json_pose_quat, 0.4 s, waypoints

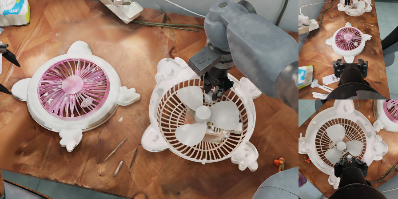R 575 -106 33, 0 0 -100, 49 87 0, 22. L 409 393 59, 13 -41 -90, -96 -29 0, 86. Camera 16 -161 986, 45 19 -87, 39 -92 0
{"right": {"position": [0.575, -0.106, 0.033], "rotation": [0.001, -0.252, -0.968, 0.000], "gripper": 0.022}, "left": {"position": [0.409, 0.393, 0.059], "rotation": [0.130, 0.782, -0.583, 0.177], "gripper": 0.086}}

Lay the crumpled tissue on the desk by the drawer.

{"right": {"position": [0.576, -0.105, 0.134], "rotation": [-0.001, -0.252, -0.968, -0.001], "gripper": 0.000}}
